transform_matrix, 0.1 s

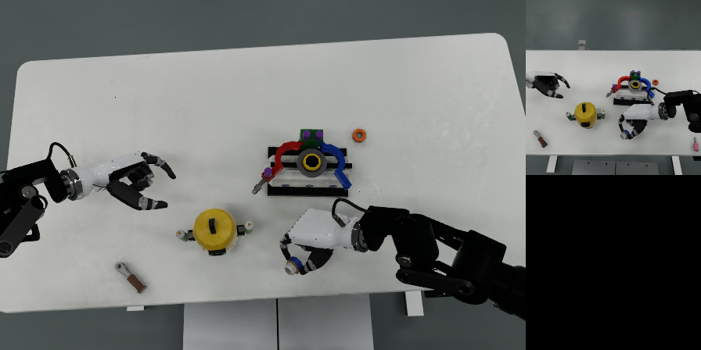R 261 -34 60, -62 46 -63, 70 69 -18, 29, tips -42 125 188, -45 173 205, -49 122 152, -69 128 142, -89 134 133. L 395 204 121, -23 -93 -28, 93 -13 -34, 57, tips 37 85 198, 40 173 210, 44 111 155, 65 115 148, 87 119 142. Camera 158 27 959, 30 0 -95, 0 -100 0
right matrix: -0.355 0.699 -0.620 0.261 0.553 0.692 0.464 -0.034 0.754 -0.178 -0.633 0.060; gripper: 0.029; thumb: -0.042 0.125 0.188; index: -0.045 0.173 0.205; middle: -0.049 0.122 0.152; ring: -0.069 0.128 0.142; little: -0.089 0.134 0.133
left matrix: -0.277 0.932 -0.232 0.395 0.344 -0.130 -0.930 0.204 -0.897 -0.337 -0.284 0.121; gripper: 0.057; thumb: 0.037 0.085 0.198; index: 0.040 0.173 0.210; middle: 0.044 0.111 0.155; ring: 0.065 0.115 0.148; little: 0.087 0.119 0.142

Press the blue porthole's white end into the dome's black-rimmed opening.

right matrix: -0.314 0.710 -0.630 0.258 0.556 0.675 0.484 -0.030 0.769 -0.198 -0.607 0.060; gripper: 0.000; middle: -0.049 0.122 0.151
left matrix: -0.292 0.922 -0.256 0.398 0.333 -0.153 -0.930 0.191 -0.897 -0.357 -0.262 0.112; gripper: 0.063; thumb: 0.037 0.086 0.198
